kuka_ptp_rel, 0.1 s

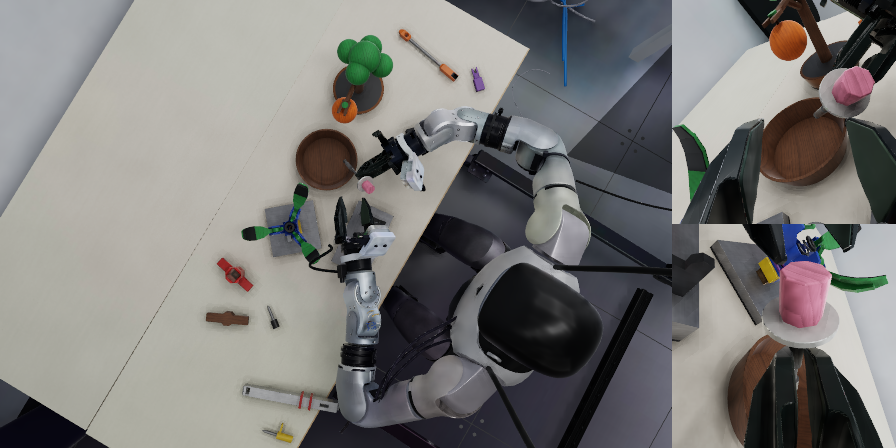R joints -35 -52 35 19 3 -41 30, 321 -75 93, 43 85 -30, 65 -7 76, 7. L joints -41 51 -54 -21 -24 9 7, 306 -14 122, 61 -77 -16, -73 -48 -49, 43. Camera 293 65 1083, 2 -3 -100, -83 -56 0

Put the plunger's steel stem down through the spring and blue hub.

R: PTP_REL {A1 -0.26, A2 0.72, A3 0.10, A4 0.34, A5 0.25, A6 0.56, A7 -0.20}
R: GRIP(0.0)
L: PTP_REL {A1 0.10, A2 0.09, A3 -0.01, A4 -0.08, A5 0.04, A6 -0.02, A7 0.05}
L: GRIP(42.5)
